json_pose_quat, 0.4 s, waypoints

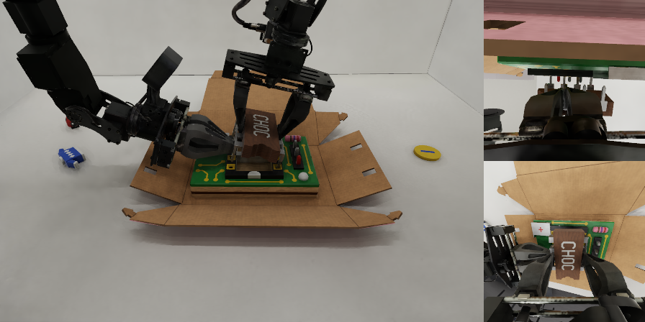R 286 -24 90, 3 23 -97, -1 -97 -23, 52. L 272 33 65, 1 -94 -34, 100 2 -3, 0. Camera -110 -3 320, 80 2 -60, 2 -100 -1
{"right": {"position": [0.286, -0.024, 0.090], "rotation": [0.117, -0.993, 0.007, -0.013], "gripper": 0.052}, "left": {"position": [0.272, 0.033, 0.065], "rotation": [0.402, 0.566, 0.589, -0.413], "gripper": 0.000}}

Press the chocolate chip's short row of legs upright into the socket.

{"right": {"position": [0.286, -0.025, 0.087], "rotation": [0.114, -0.993, 0.007, -0.009], "gripper": 0.030}, "left": {"position": [0.274, 0.022, 0.064], "rotation": [0.403, 0.572, 0.583, -0.413]}}
